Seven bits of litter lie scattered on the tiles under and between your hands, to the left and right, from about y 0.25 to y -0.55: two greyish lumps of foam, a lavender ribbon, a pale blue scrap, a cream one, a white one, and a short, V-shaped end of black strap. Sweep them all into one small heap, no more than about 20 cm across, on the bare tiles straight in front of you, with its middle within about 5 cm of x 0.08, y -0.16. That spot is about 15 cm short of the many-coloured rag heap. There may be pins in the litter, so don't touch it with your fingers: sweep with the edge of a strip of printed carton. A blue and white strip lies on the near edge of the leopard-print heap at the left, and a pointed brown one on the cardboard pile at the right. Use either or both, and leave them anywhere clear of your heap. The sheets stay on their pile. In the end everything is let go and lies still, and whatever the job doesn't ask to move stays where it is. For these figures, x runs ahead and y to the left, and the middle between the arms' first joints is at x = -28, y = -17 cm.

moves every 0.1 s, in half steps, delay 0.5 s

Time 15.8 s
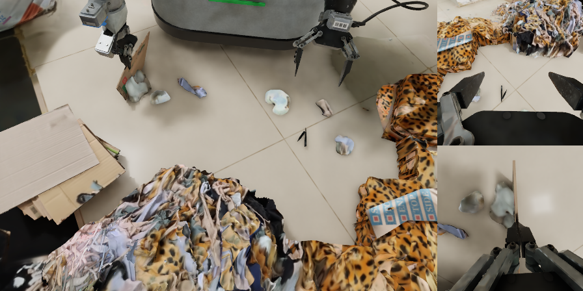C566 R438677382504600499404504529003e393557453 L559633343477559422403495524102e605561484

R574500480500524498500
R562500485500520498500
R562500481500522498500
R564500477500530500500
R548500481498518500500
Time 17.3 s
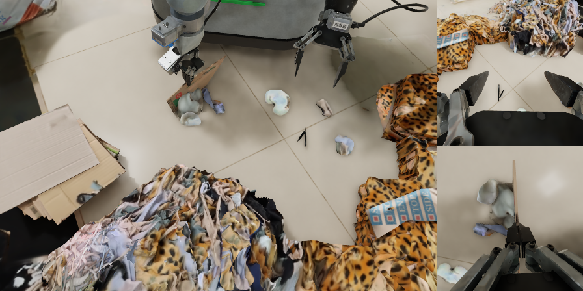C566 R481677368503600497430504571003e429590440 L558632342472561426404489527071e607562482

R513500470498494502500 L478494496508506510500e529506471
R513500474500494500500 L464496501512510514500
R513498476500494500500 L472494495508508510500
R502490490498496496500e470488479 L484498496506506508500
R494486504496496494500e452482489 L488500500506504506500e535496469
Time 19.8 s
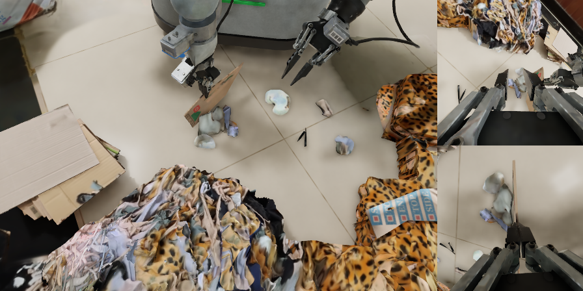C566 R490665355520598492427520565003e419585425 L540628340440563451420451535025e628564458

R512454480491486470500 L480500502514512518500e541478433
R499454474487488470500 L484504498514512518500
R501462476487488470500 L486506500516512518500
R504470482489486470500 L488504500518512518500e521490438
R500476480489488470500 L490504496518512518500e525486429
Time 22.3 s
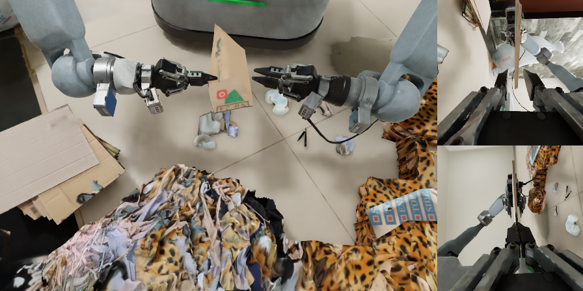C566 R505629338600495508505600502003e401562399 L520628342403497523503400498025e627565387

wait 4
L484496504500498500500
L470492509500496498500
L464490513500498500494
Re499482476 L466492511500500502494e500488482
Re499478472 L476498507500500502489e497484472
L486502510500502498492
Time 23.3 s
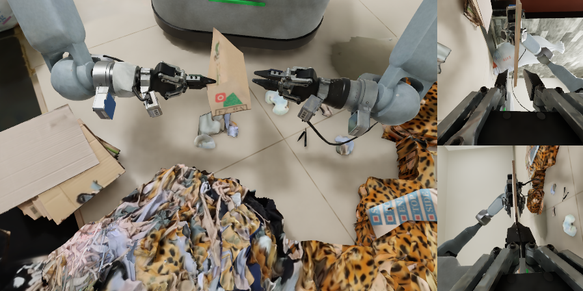C566 R505630338600496508504600502003e402562397 L520629341402498522501400497025e626564385

L494502504500502498490
L498498502500502500492
L498500500500500500494
L498500500500500500495
hold
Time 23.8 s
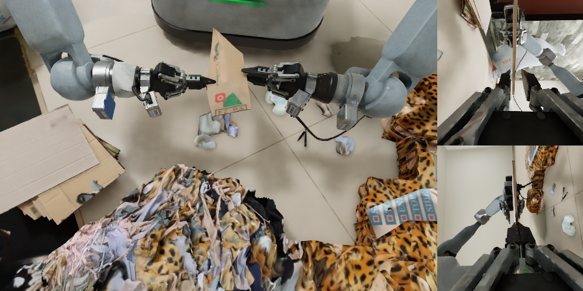C566 R505630338600496508504600501003e402560395 L513628343402499520501400497012e627563383

hold
hold
R498500498500500500514 L498498500500500502504
R496500498500500500509
R482502498500500500520e498484484 L520500496e504478480
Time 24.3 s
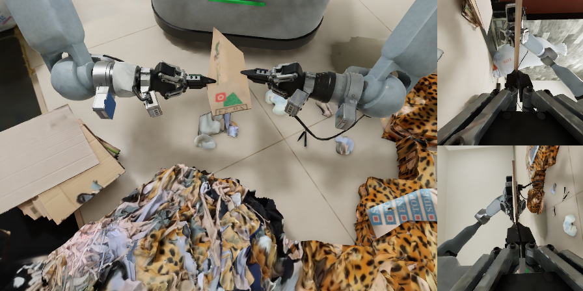C566 R505630338600496508504600502003e402560394 L513628343402499521501400498003e627562383

R470500501500500500514e496480482 L542502491e510470478
R460502501500500506509 L564514491500500484500
R458496501502502510500 L572520494499498474500
R462494501502504512500 L570512497499498476500
R468486503500504510500 L564510499499500476500e538442503
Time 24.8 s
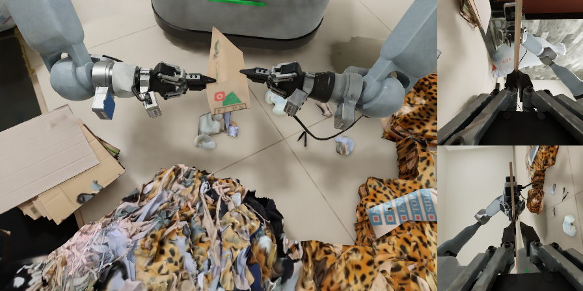C566 R504629337600495507505600502016e401558394 L514627343402496521503400497003e628560383

R470482505500502510500e468452507 L566510499499500474500e536436501
R470480503500502510500e470448503 L568510497499498474500
R470480507500502512500 L568510499499498476500
R470476509500502512500 L568510501499500476500
R474474509500502510500 L566510497499500476500
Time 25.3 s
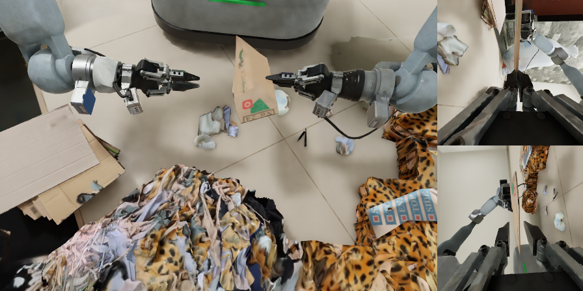C566 R493629338600505505495600503025e394549396 L533631341404518519481402498003e637548384

R476472507500504508500 L566510497499498474500e518440496
R476470509502504510500e476446515 L570512499499498474500
R478470506502502510500e478444510 L568512499499500476500
R480472508500500510500 L568512497499498474500
R482474508500502510500 L572512496499498472500
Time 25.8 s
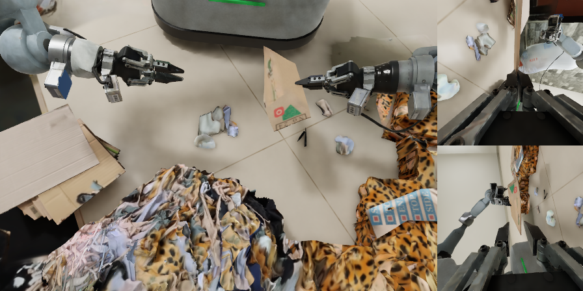C566 R485626339599515503485599503025e388539400 L549634341409538518461408498003e643536386

R484476506500504510500 L570510499499500476500
R494482504 L568512499499500476500
R500490502e500478488 L572516496499498474500
R502496500e504480478 L568514499501498474500
L568514499501498474500e498460490
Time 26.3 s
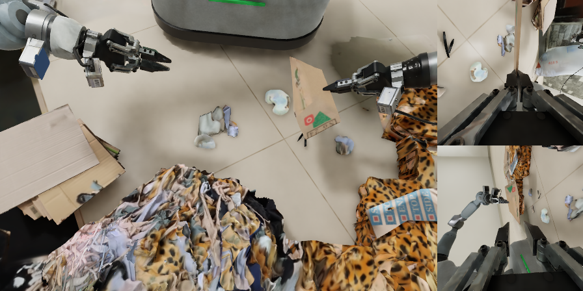C566 R478620341597526500474597505025e382528404 L569638339422560516439421498003e647521386

L570516497499500474500
L568518497497500476500
L564522497499498476500
Re504482480 L566526499499496474500e494480488
Re505480476 L562526497499498474500
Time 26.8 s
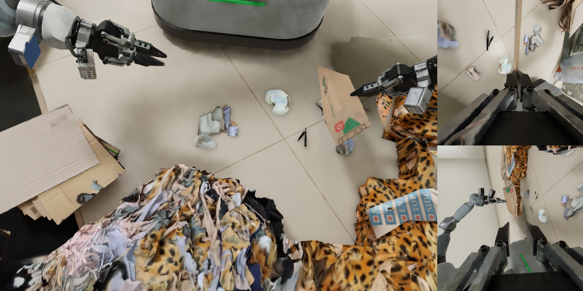C566 R477618341596527499473596505025e381524405 L587643339438577515422438497003e647511385

L558534499499500472500
L556542497499498470500
L538534501502498478500e477488460
Re506482480 L526540505501500476500e467490445
Re507480476 L532554501499500464500
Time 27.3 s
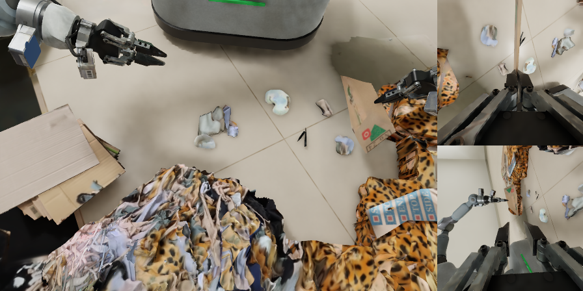C566 R478618341596527499473596505025e381522404 L603648338456589513410456496003e646507383

L514556508501500462500
L502552512501500464500
L494530506500500480500
L494526508
Re507482476 L502530502e478514476
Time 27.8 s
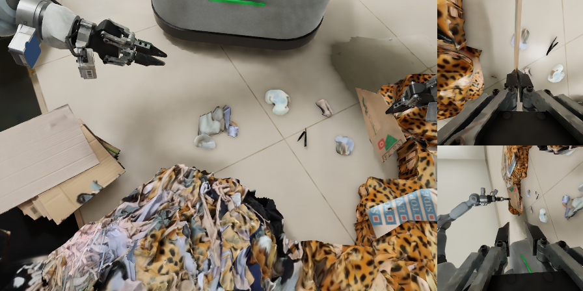C566 R478618341596527499473596505025e382520402 L614660336485598512401485494003e640506373

Re509480474 L502528500e477514474
L508524500
L510520502
L506516500
L502512496
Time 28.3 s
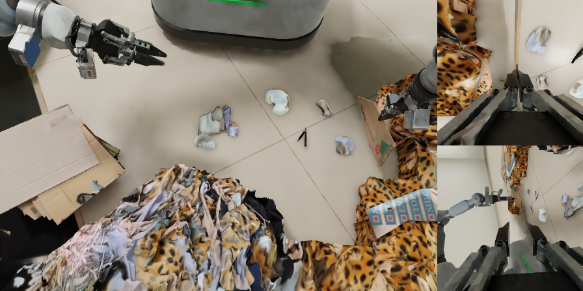C566 R478618341596526499474596505025e383519400 L613668337496599512400497494003e633510364

Re509484476 L500512496
Re509482474 L502514498
L502516498
L502516498
L502514498
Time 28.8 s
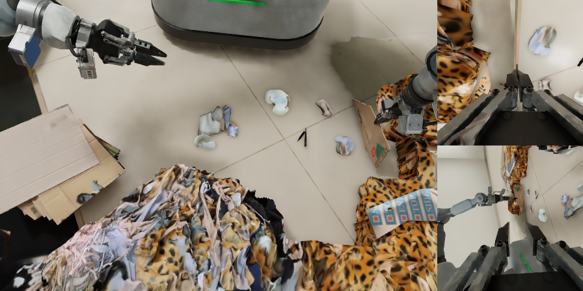C566 R477618341596527499473596505025e383517397 L614672337497599512400498494003e630512361

L502514498
L502514498
L502514498
L502512498
L502512498
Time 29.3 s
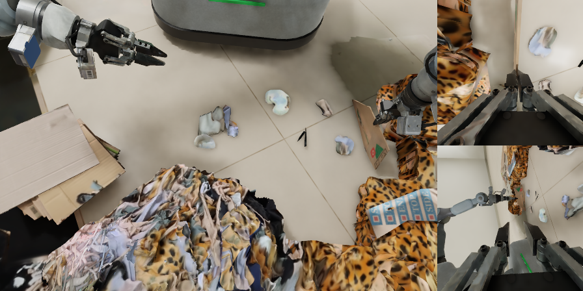C566 R477618341596527499473596505025e384516395 L614673337497599512400498494003e630513361

L502512498
L502512498
L502510498
L502510498
L502510498
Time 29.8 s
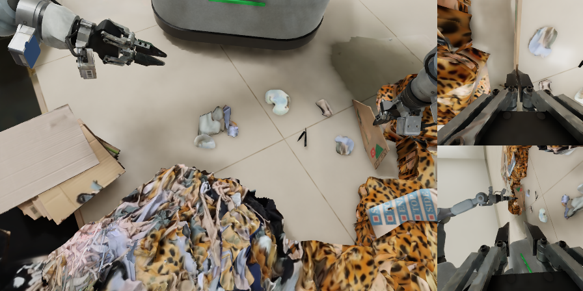C566 R477618341596527499473596505025e385515395 L614674337497599512400498494003e630513360

L502508498
L502508500
L502508500
L502508500
L502506500
L502506500
L502506500
L502506500
L502506500
L502506500
L502506500
L500502500
L498498500
L476500503
L456500503
L434500503
L428500504500498502500
L438500503
L440502499500498500500
L434502495500496500500
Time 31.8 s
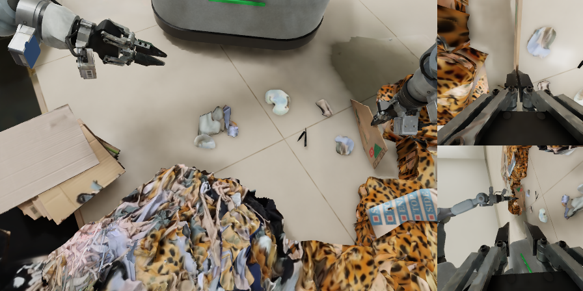C566 R477618341596527499473596505025e385515395 L610674337497599512400498494003e628514359

L436500495e494522496
L442500491e498526500
L434502491502496500500
L436502489
L440502483e486524492
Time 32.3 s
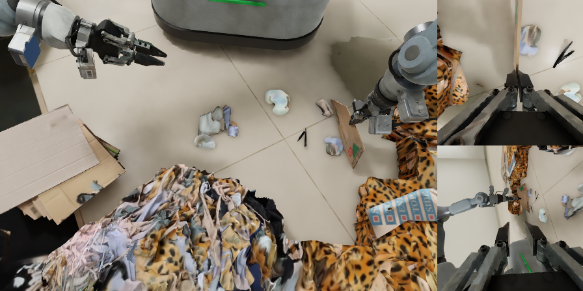C566 R477618341596527499473596505025e385515395 L593674337497599512400498491003e623516355

L442502483498502500500e488532496
L440500487
L440500485500504502500
L438502483500506500500
L442502485500508500500e484534496
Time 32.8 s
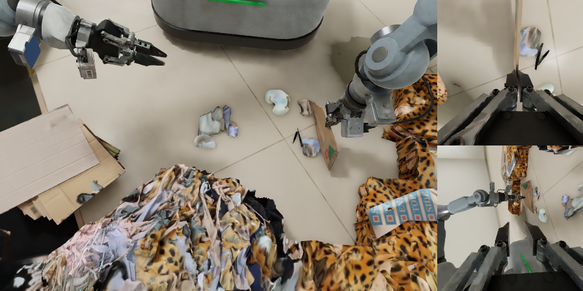C566 R477618341596527499473596505025e385515395 L576674334497599512401499490003e617521351

L444502489500510500500e488540502
L436504491500510502500
L438500491500510502500
L442500491500512500500
L438502493500516498500e466534495
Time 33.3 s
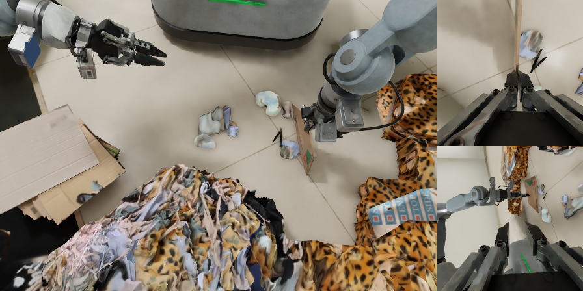C566 R477618341596527499473596505025e385515395 L562673331498599512400498496003e611526348

L440502495500514500500e474538499
L438504499500514502500
L436502495500518500500
L440500497500516500500
L444502497500516500500e460522495
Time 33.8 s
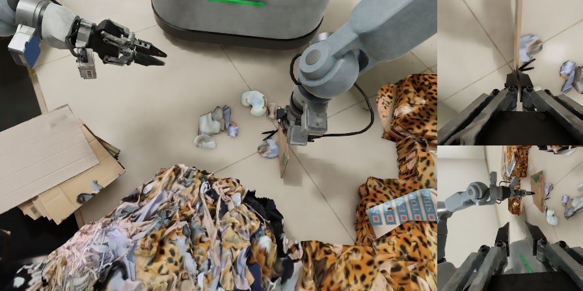C566 R477618341596527499473596505025e385515395 L546673329499599512400499508003e603532346

L440504499500520500500e454524495
L440502501500516502500
L456500499500512500500
L466502499500512498500
L490496494500508500500
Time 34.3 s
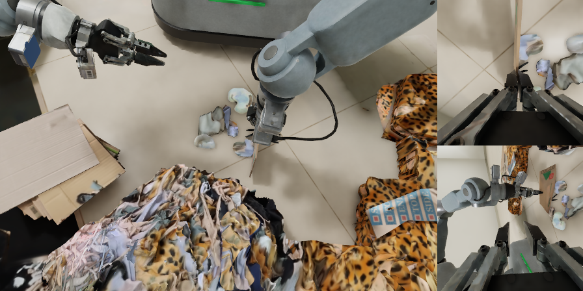C566 R477618341596527499473596505025e385515395 L530673329501599512403498522003e592538343

L516490492
L544468481498494498500
L548450481500492498500
L552442487500480500500
L554440499498470502500
